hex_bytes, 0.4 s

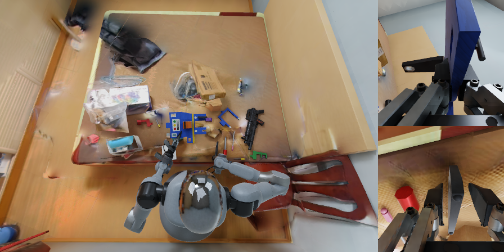R 249 1400 188, 5 96 27, -98 0 20, 33. L -45 1090 321, 47 -33 82, 5 -91 -40, 8. Camera 1454, 1 95 32, 100 -1 0

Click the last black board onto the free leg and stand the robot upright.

80880980A800800800B32800800800800800800FFF
